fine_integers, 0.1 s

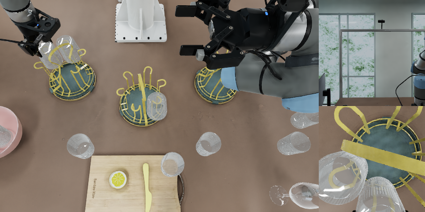R 286 -377 161, -6 -7 -100, 90 -43 -2, 67. L 565 52 542, -1 -100 0, -100 1 0, 88. Camera 834 -16 815, -40 9 -91, 7 100 7
28559,-37704,16103,26360,16569,-1287,6713,56538,5234,54158,12018,-12161,11957,8760

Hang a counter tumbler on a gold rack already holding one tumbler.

28558,-37730,15796,26414,16481,-1292,7915,56537,5231,54171,12027,-12155,11965,8744
